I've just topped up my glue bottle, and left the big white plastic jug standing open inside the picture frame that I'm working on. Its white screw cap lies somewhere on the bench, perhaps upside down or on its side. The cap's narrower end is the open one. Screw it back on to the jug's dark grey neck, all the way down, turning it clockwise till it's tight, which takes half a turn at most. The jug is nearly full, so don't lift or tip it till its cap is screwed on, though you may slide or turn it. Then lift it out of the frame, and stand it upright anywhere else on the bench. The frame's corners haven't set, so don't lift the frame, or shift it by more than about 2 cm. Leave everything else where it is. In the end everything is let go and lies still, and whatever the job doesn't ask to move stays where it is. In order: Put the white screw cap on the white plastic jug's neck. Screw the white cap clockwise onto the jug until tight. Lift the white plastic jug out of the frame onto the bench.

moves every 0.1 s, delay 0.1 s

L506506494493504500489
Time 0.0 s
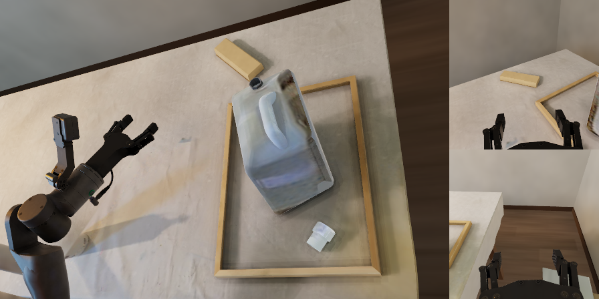C551 R552629321498529596600500502072e509654208 L392628362548526584586501450072e349647238

L512511487486508501489
L514511485485510502493
L515511485485510502500
L516513483484510502500
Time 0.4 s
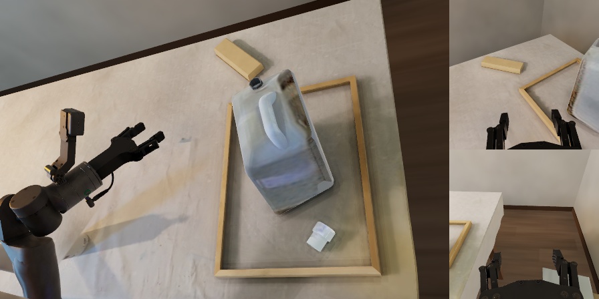C551 R552629321498529596600500502072e509654208 L397634356558543569579490440062e343643244

L517513482484510502500e478480519
L518513480484509503500e468468516
L518516478484509504500
L519518476485509505500
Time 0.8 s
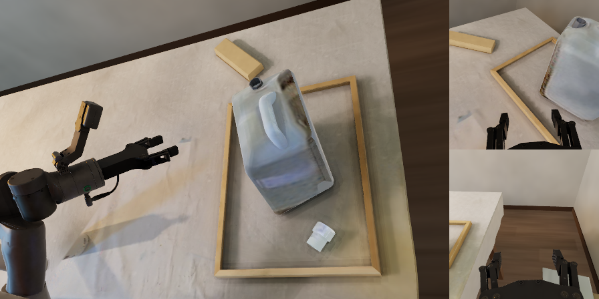C551 R552629321498529596600500502072e509654208 L406638347565558548570477433062e334632251

L519518476485508506500e473455519
L512512484490506505500e481465514
L512511485493505505500
L519513478491505504500
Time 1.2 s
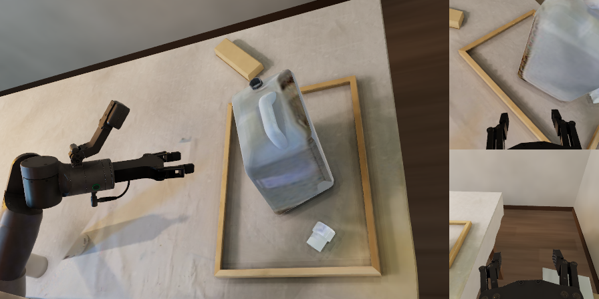C551 R552629321498529596600500502072e509654208 L412644339565569532566470431062e325619258

L522513475490506505500e494476519
L521512477492505506500e497479520
L522511477494504506500
L525510475494505505500
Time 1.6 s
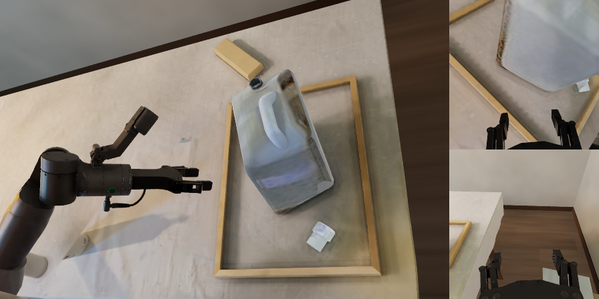C551 R552629321498529596600500502072e509654208 L421649329561577519564465431062e325613264

L517506484497504503500e502491515
L517505485499502504500e502488515
L520508481498501506500
L527509474497503506500
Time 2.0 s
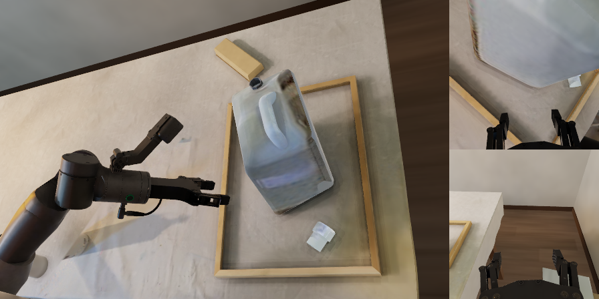C551 R552629321498529596600500502072e509654208 L429653321557581513564466431062e327611271

L518505485499502503500
L519504485501501504500e508494518
L523507482502500506500e514495524
L529507475502502507500
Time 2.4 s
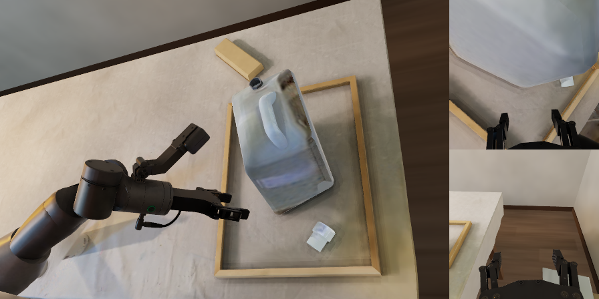C551 R552629321498529596600500502072e509654208 L437656314551585513566471431062e332613278

L519504484501502504500
L520503485502501504500
L524506484504498507500e527499529
L530506476504500506500e534497533
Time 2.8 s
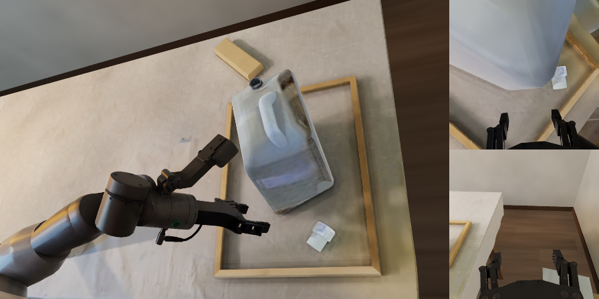C551 R552629321498529596600500502072e509654208 L446658307544589516569478431062e341614287

L519504485503501505500
L516503488503501504500
L516502491504499504500e525492520
L516503490503499503500e523480523
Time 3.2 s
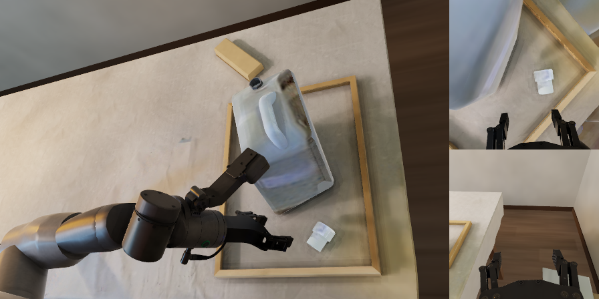C551 R552629321498529596600500502072e509654208 L453660302538590520571486431062e351613296

L511502494504500504500
L509501495503500503500
L508501496502500502500
L506501497502500502500e513481512
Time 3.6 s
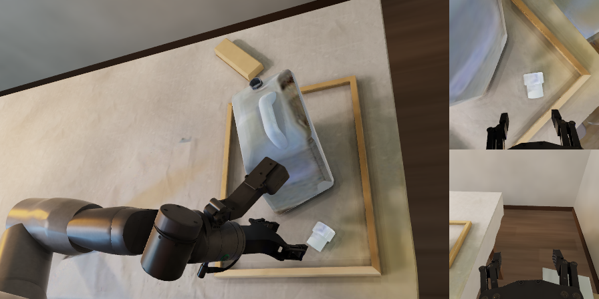C551 R552629321498529596600500502072e509654208 L457660299534591524572491431062e359607303

L505501497502500502500e514480512
L506501498502500502500
L506502497502499502500
L504501498e510489506
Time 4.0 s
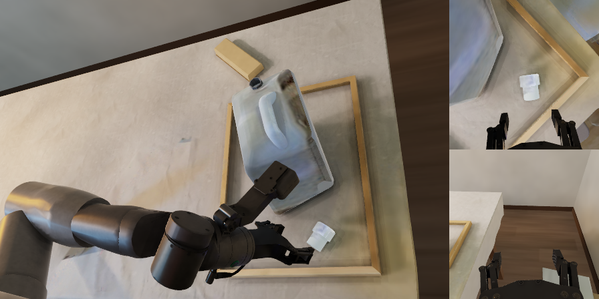C551 R552629321498529596600500502072e509654208 L460661298532591526573494432062e363601306

Le504491503
hold
hold
hold
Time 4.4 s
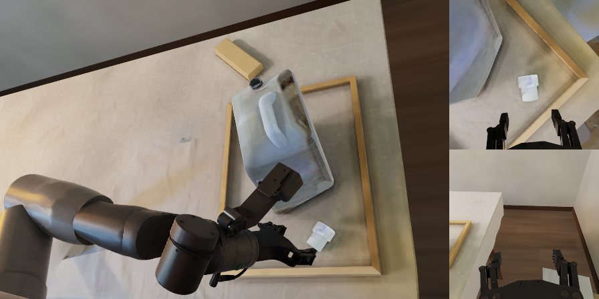C551 R552629321498529596600500502072e509654208 L460661298531591527573495432062e366600307

L505514502500499500500
L509525504500497500500
L507528502499497501500e513501503
L505521501499498501500e511493504
L503515505501499501492
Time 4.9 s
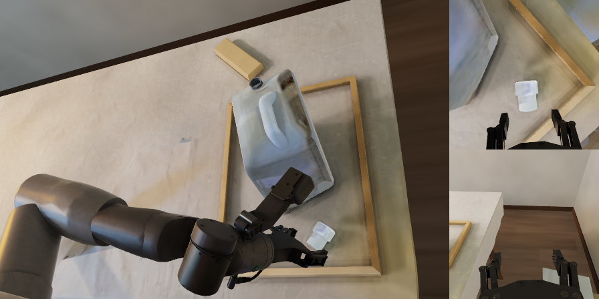C551 R552629321498529596600500502072e509654208 L463670299530591527575495434062e369602308

L504513504501499500492
L503512503500500500494
L502510502e505492503
L502508502e506489504
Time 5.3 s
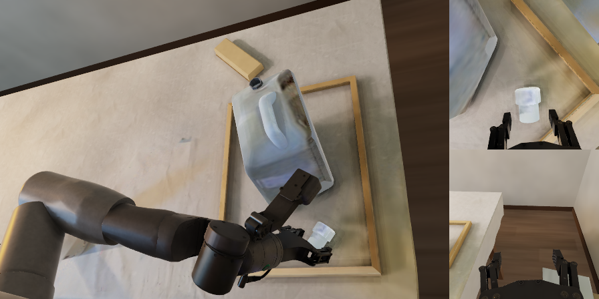C551 R552629321498529596600500502072e509654208 L465674300530591528575495434054e371601308

L501505503
L501505503
L502506503
L502507502
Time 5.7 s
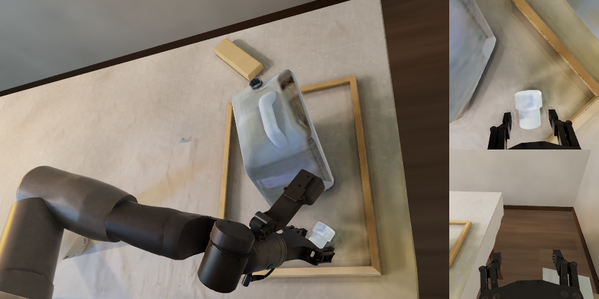C551 R552629321498529596600500502072e509654208 L466676302530591528575495434054e373599309

L501505500500500500460e504495502
L500502500500500500460e503493502
L499500501500500500460
L499500501500500500472
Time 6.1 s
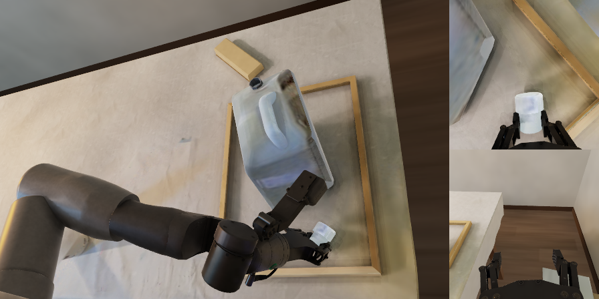C551 R552629321498529596600500502072e509654208 L466678301530591528575495434028e373598309

L499500501500500500472
L500500500500500500472
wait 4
R490495498500493502492 L503485501501506497490
R480489497500486504492 L506470501502513494490
R488491497500491502494 L505474503503509495490
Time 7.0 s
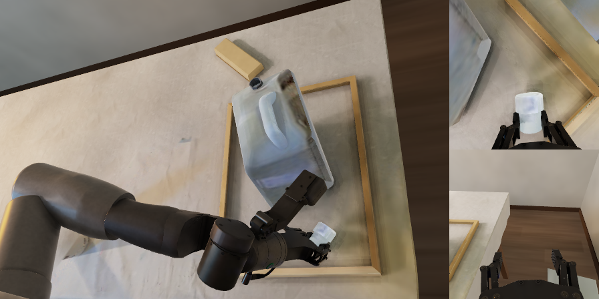C551 R547627321487528595599503513066e512653208 L467673301536590525569493428028e370595309

R488490498500490502500 L504474503503509494490
R479488497499486504500e530490493 L505468501503513492490
R488491498499491502500e527490490 L503475504503509495490
R486494498499490501500 L503475503503509494490
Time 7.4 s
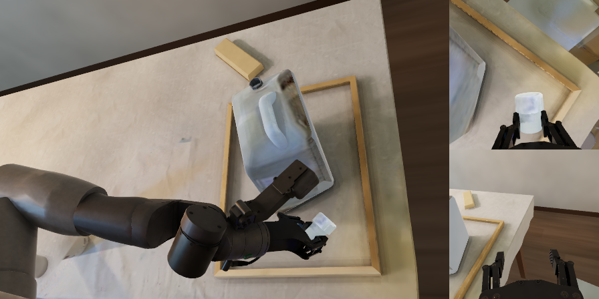C551 R541623320473527592596507527064e521651207 L469662302547585523558491419028e362590307

R477490498499485504500 L504468501503512492490e474497490
R484490499499490502500 L501476504503508494490e480500492
R484489500499490502500e526486495 L502476503503508493490
R475486499499485504500e532482495 L502470501503512491490
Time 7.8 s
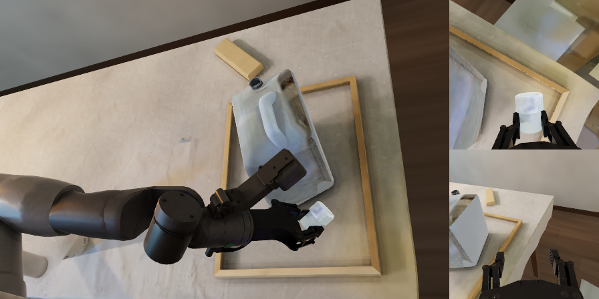C551 R532618319455526586590512543064e529647207 L470653302558579518544488411028e355588304

R485494499498490501500 L500475504503507494490
R483491500499490502500 L500475506504507494490
R474486499499486504500 L502468504504511490490
R481489500499490502500e523483500 L500476506503507493490e482504488
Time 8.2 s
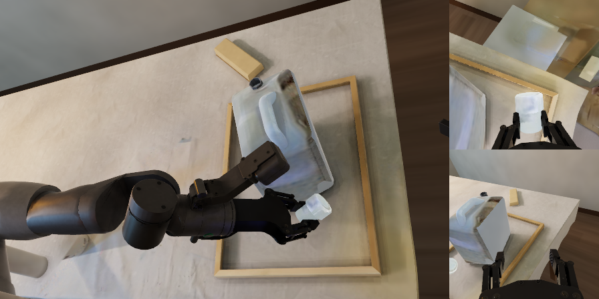C551 R524614318440525576580517558064e538642207 L471641303570571513529488405028e347587300

R481489501499490502500e525480499 L499477507503506493490e484505488
R474489499498486502500 L501470507504509489490
R480490500499489502500 L499476509503505492490
R479488501499490502500 L500476510503504492490
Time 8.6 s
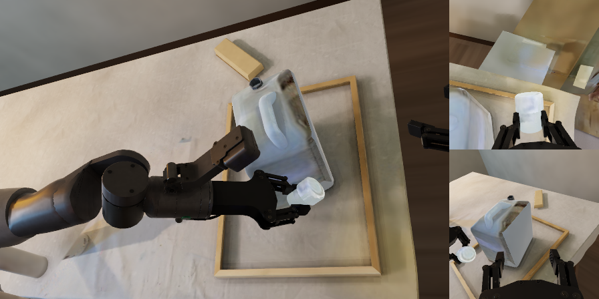C551 R515609318428523565569520569064e546635210 L471631306578562509519490402028e340587295

R472486500498487503500e520480512 L502469512504506488490
R476487500499489502500e521478507 L500475514503504490490
R479491501498490501500 L501477515503503491490
R473489500498488503500 L504474516503503489490
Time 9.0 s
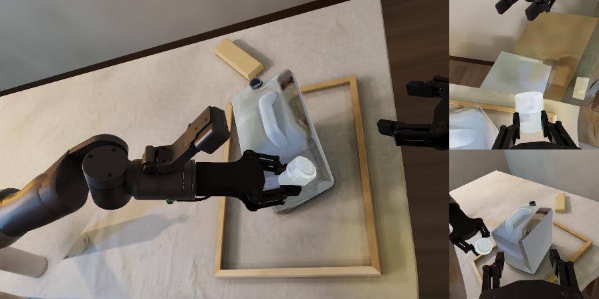C551 R505604318418522552556524579064e551630215 L472620309587550504509493401028e336587291

R473487500498489503500 L503475519503502489490
R478490500499492502500e511483512 L503482516502501492490e499508499
R481492500499493501500e513482507 L504486514502500494490e501508500
R487497500498495499500 L504488511501500494490
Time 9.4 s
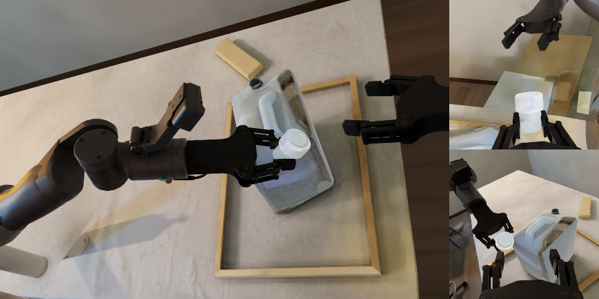C551 R495600318411520540545528585064e554626221 L474612316592538504507496400028e336588290

R488496500499496501500 L503490509501500495490
R490496500500496501500 L502493508501500496490
R491497500499496501500e508487502 L502494506
R493497500e510484499 L502495505500500498490
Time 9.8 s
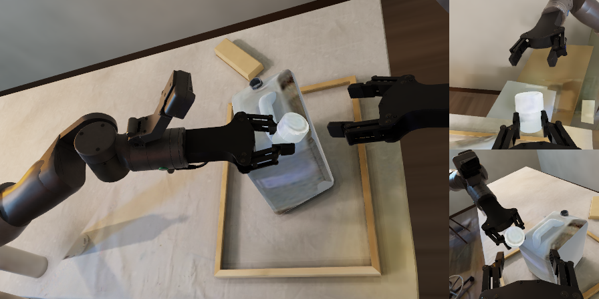C551 R491598317408518535539529587064e556623224 L475609319594533505506496400028e336589291

R496500500499499499500 L502495505500500497490
R494498499500497500500 L502494505
R493497499 L502495505501500498490
R496499501e503494501 L501497503
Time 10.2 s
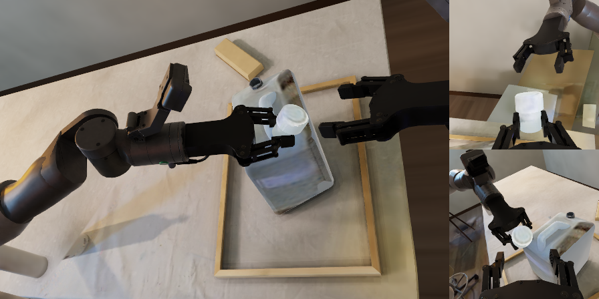C551 R489597317407519532537530588064e558619224 L476607321595530505506497400028e336590291

R498500500e504494499
hold
hold
hold
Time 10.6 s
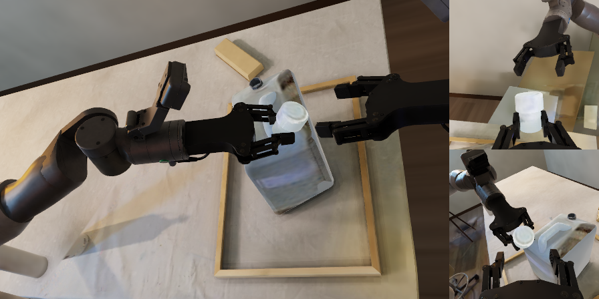C551 R488598317407519532537530588064e558619225 L476606321596529505506497400028e336590291

R488502503500500503500
R479503505500500506500
R476504503499499507500
R487503501499499504500
R490502502500500501490
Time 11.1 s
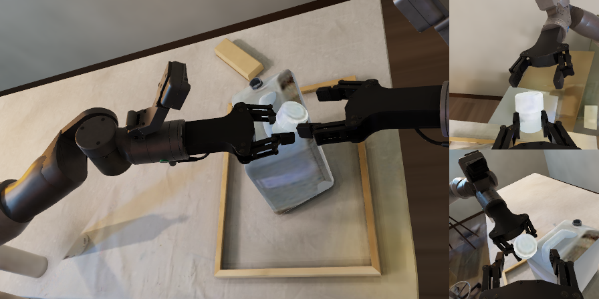C551 R482599319406513532535533588064e555623226 L476606321596529505506497400028e336590291

R489502503500500500490
R487502502500499500493
R490501503
R492500503
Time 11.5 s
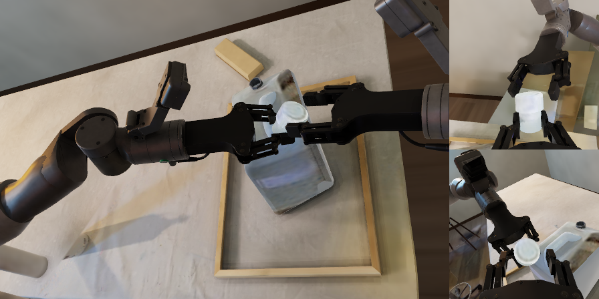C551 R478599320406513532535532588054e553625228 L476606321596529505506497400028e336590291

R494500502
R494501501e501498501
R493501502e501498501
R493501502
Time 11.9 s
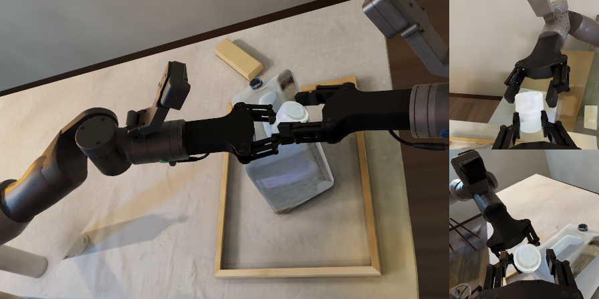C551 R475600321406513532535532588054e553625229 L476606321596529505506497400028e336590291

R496500501500500500460
R497500499500500501460
R499500499500500500460
R499500500500500500465
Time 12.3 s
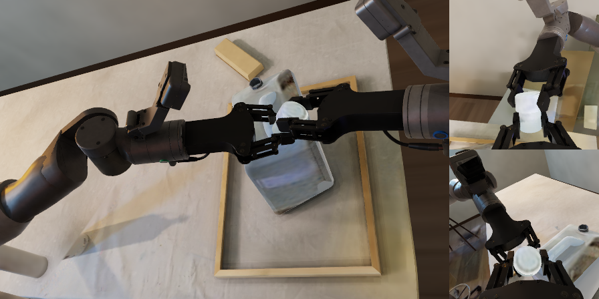C551 R475600321406513533535532588036e553625229 L476606321596529504506497400028e336590291

R499500500500500500465
R499500500500500500465
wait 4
L500500500500500500530
L500500500500500500530
L500500500500500500526
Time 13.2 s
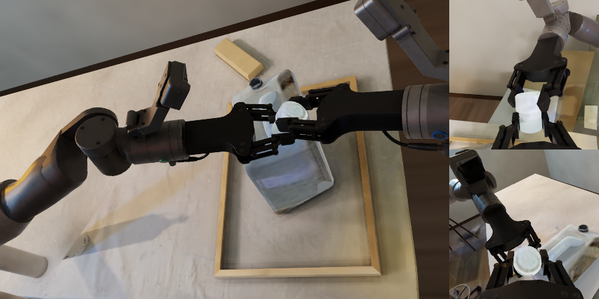C551 R474599321406513532535532588036e553625229 L476606321596529505506497400049e336590291

L500500500500500500508
hold
hold
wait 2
R502502510501497497490 L486501501500499501515
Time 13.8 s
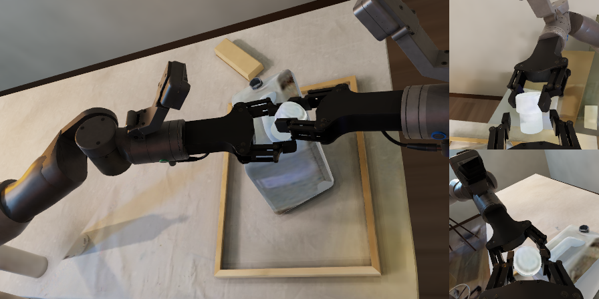C551 R474599321406513532535532588036e553624232 L476606321596529505506497400057e335589289

R504504520502494493490 L471503503500497502515
R504502525503493492490 L464504506500496503510
R501502526503493492490 L464506507501496503500
R498504528503494491490 L464507508502496503500
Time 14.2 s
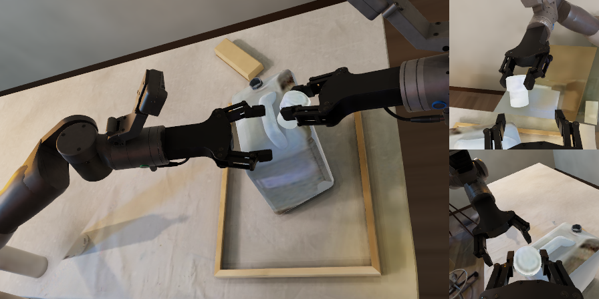C551 R476603330405522524529526592036e552618241 L463608323594532509510498401071e329588282

R496505527503495491490 L465509508501496503500
R495505526504495491490 L467512510502496504500
R494506526503494491490e494469530 L468515513503496505500
R494505526503495491490e493467529 L469515513503496504500
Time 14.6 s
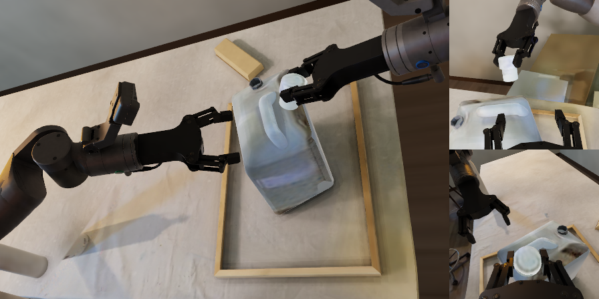C551 R474606340407533518525519595036e549609254 L450612327592537515515503401071e322587272

R495506525503496489490 L470517514504496504500
R494506523503495489490 L470519515505496505500
R493505523503495490490 L472519515505496505500
R494504521503496491490 L473518514506496505500
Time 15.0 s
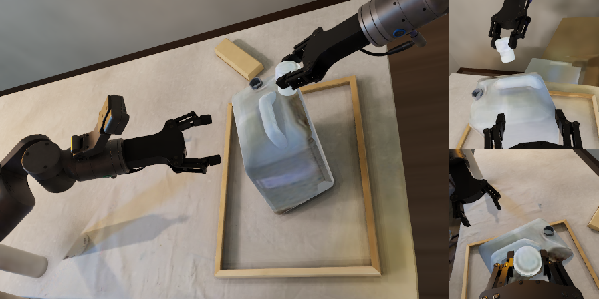C551 R472609350412546513521512597036e544598264 L438618333588541523520511403071e319587265

R495504517503497492490 L475517511506497505500
R497503514503497493490 L479514508505498504500
R497502511502498494490 L483511507504498503500
R498502509501499495490 L486510506503498502500
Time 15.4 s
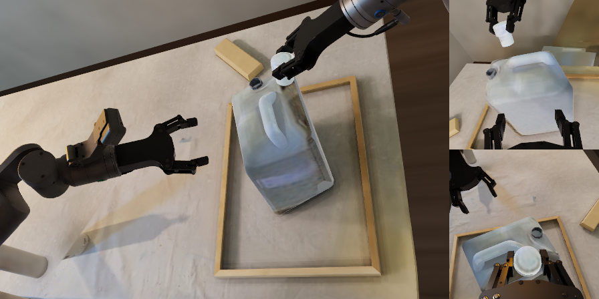C551 R470611355417554512518506598036e539589270 L430623337585544529522521405071e318586260

R498500505501499497490 L492506503
R498501506501498496490 L497503501
R498501507502498496490
R499502508502498494490
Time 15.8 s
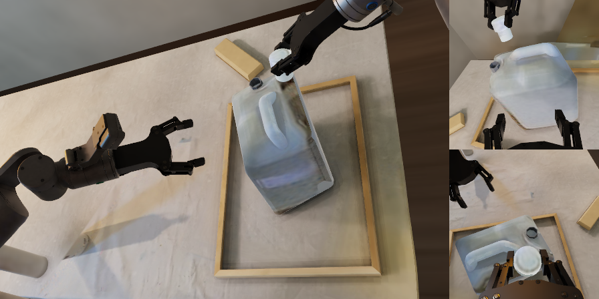C551 R469612358419558511516504599036e536584273 L428625338585544531523522405071e317586259

R499501507502498495490
R499501507502499495490
R498501506501499496490
R498501506501499496490
